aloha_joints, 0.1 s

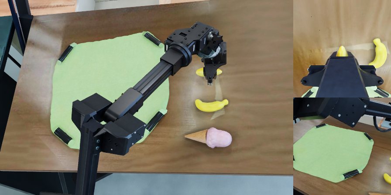R joints -30 37 -19 -2 70 59, 378 -220 26, 2 0 -100, -100 -3 -2, 21. Camera -9 -261 730, 40 23 -89, 11 -97 -21
[-0.515, 0.645, -0.326, -0.038, 1.217, 1.027, 0.38]

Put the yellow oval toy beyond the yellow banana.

[-0.521, 0.666, -0.328, -0.037, 1.220, 1.029, 0.26]
